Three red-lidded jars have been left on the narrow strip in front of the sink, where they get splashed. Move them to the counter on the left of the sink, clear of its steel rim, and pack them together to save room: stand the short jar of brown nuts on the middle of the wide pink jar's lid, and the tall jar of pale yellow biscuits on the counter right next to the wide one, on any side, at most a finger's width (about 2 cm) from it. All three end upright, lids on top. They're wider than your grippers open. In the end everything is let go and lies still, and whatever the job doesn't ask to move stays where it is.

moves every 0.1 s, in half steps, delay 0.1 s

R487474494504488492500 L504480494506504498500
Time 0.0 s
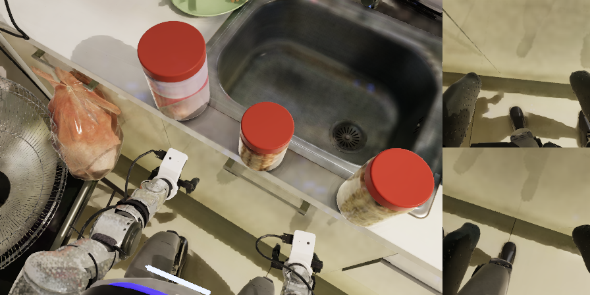C566 R549729278519582553596494474077e529650231 L475715326528576559591499458078e455643269

R473448491507478485500 L509458488509508495500
R464392513517458470500 L526410497522516490500
R462358537522446460500 L539378503529522487500
R463348533521440454482 L542370493531526485469
R466346534523440451482 L544368492531526485469
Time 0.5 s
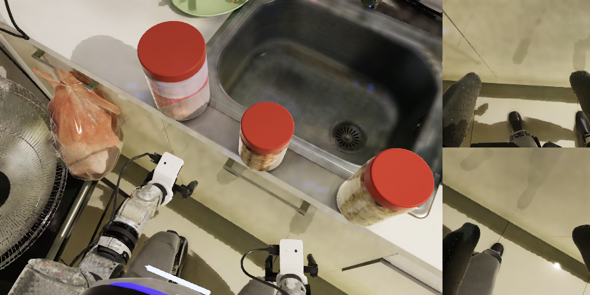C566 R542712275518575564597476502070e524651211 L477702321538568563587498450066e449648254

R469348533523440451472 L540372487528526483460
R470350530523442451481 L535374485528524483468
R474352527523446451480 L536376483525524482462
R477354523525448452488 L534376483525524482476
R480354527526450450493 L536378483523524481493
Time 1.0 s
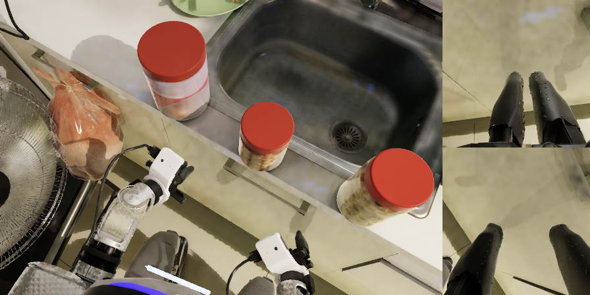C566 R536681281510558581573441534033e531646201 L485676317557549566576499435000e443648246

R482354528528452449500 L536380483522524479500
R487354541529456447500 L539382486521524477500
R493354551531460446500 L542380491521524477500
R500380558528470454500 L539396503518520480500
R507410555522478460500 L534416507515518484500
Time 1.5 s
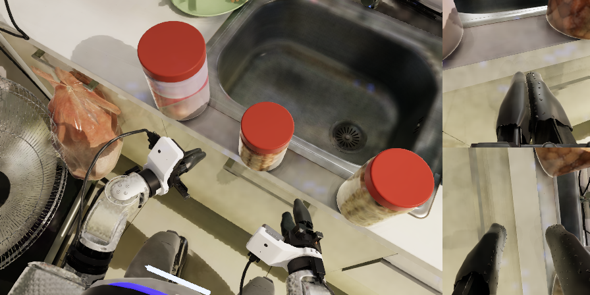C566 R534654290499540592535414538032e542642204 L493654316573531561564499423000e441648248

R511444543513488472500 L524446508509512488500
R516466532507496478500 L515462507505508492500
R516484515505502490500 L506480504502502495500
R513492506502502495500 L501490502
R511494500 L498494501
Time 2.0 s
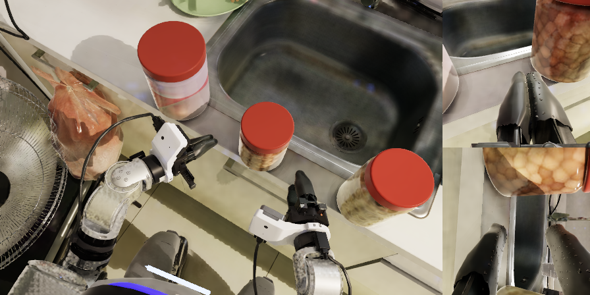C566 R534644298496533594517407533032e548642213 L498644317580522556558498419000e443648254

R511492500e495504498 L498494501
R511492500e493504498 L498494501
R513492500 L498494501
R511494500 L498496501
R506496500
